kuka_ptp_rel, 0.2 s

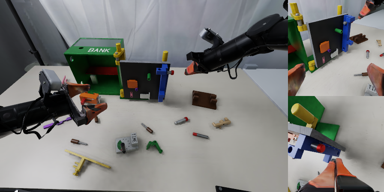R joints 0 94 -68 44 50 -32, 394 -179 212, 44 52 -73, 27 -85 -45, 0. L joints 10 78 -18 68 -57 -35, 277 145 194, 63 -73 -26, -76 -65 -2, 99. Camera -14 -12 481, 72 0 -70, 0 -100 0

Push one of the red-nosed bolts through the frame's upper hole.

R: PTP_REL {A1 -1.72, A2 0.53, A3 1.85, A4 5.71, A5 0.24, A6 0.85}
L: GRIP(99.8)
